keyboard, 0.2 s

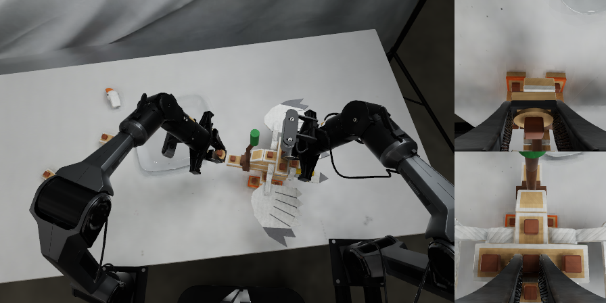R 106 665 281, -49 87 9, 18 0 98, 13. L -63 720 307, 50 86 -11, 18 2 98, 30. Camera 840, -5 92 40, 100 6 0

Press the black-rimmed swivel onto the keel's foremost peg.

R> x13 L> d6 f3 s2 x30
